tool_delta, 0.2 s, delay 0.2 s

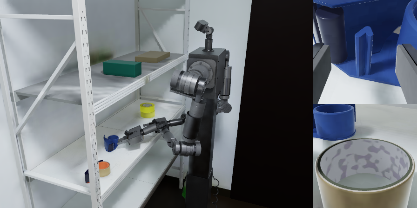R -76 823 1760, -98 13 -14, -14 0 99, 80. L -241 849 1604, -92 40 -5, -6 -1 100, 34. Camera 900, 0 34 94, 100 0 0

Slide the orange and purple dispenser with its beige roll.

R522500487501499499500 L509501487500499500499
